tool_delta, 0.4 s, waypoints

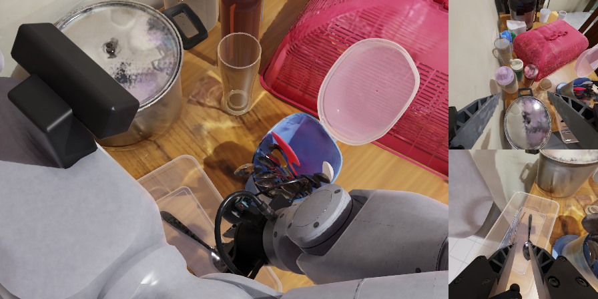R -1 828 276, -50 82 27, 55 6 83, 19. L -121 551 665, 50 82 27, 50 -2 -87, 83. Camera 971, 0 89 45, 100 0 0

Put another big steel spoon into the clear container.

R549527469506467458501
